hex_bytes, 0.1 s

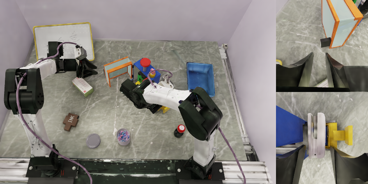R 108 869 482, 50 67 55, 63 16 -76, 59. L -180 825 622, 94 25 24, 25 0 -97, 28. Camera 938, 3 86 52, 100 -4 0

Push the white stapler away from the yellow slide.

7FF7F97FF8117EA80159B800800800800800800AFD
